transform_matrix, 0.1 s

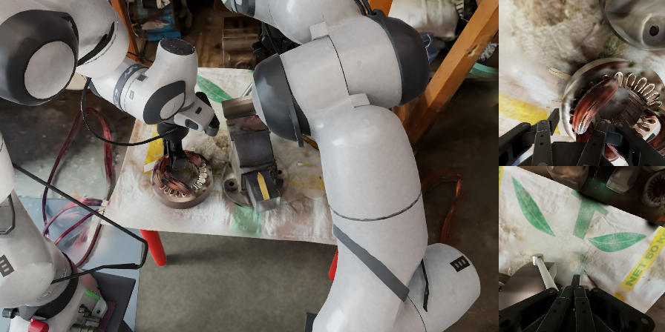R 612 -46 165, -11 -4 -99, 46 -89 -1, 0. L 377 179 27, -15 13 -98, -84 -55 6, 57. Camera -225 -139 993, 54 11 -83, 19 -98 0
right matrix: 0.880 0.463 -0.106 0.612 0.461 -0.886 -0.045 -0.046 -0.115 -0.009 -0.993 0.165; gripper: 0.000
left matrix: 0.527 -0.835 -0.155 0.377 -0.827 -0.546 0.132 0.179 -0.195 0.058 -0.979 0.027; gripper: 0.057

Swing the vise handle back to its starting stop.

right matrix: 0.884 0.457 -0.095 0.614 0.455 -0.889 -0.051 -0.051 -0.108 0.002 -0.994 0.145
left matrix: 0.520 -0.838 -0.169 0.369 -0.827 -0.543 0.148 0.184 -0.215 0.063 -0.975 0.025
